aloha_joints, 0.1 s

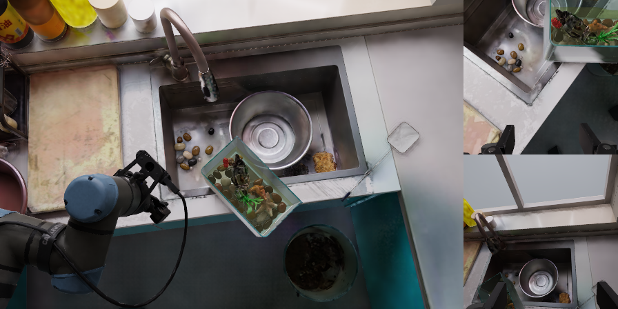R joints 40 -71 19 -41 -41 -69, 569 -465 710, 63 44 -64, 42 -89 -19, 88. L joints -93 -81 -106 -72 85 28, 461 125 293, 19 -12 -97, -53 -85 0, 68. Camera 362 -83 1216, 24 5 -97, 21 -98 0
[-1.618, -1.410, -1.853, -1.265, 1.491, 0.491, 0.78, 0.694, -1.245, 0.324, -0.716, -0.716, -1.212, 1.00]

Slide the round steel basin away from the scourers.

[-1.618, -1.410, -1.853, -1.265, 1.491, 0.491, 0.78, 0.704, -1.242, 0.338, -0.733, -0.729, -1.216, 1.00]
